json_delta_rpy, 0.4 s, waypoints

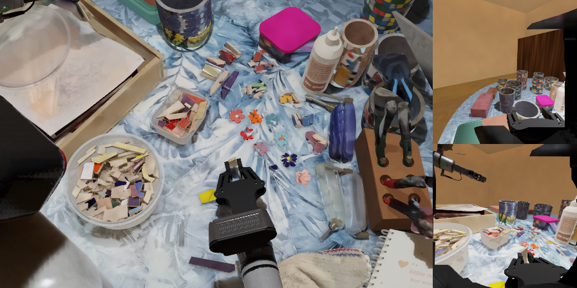R 364 -54 51, 60 73 -31, 79 -60 11, 15. L 426 311 241, 92 -29 -27, -30 -95 1, 62. Camera 70 -263 959, 31 27 -91, 65 -76 0

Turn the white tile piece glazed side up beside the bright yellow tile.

{"right": {"position": {"x": -3.2, "y": -4.5, "z": -10.5}, "rotation": {"roll": 9.1, "pitch": 1.2, "yaw": -1.1}, "grip": 0.23}}
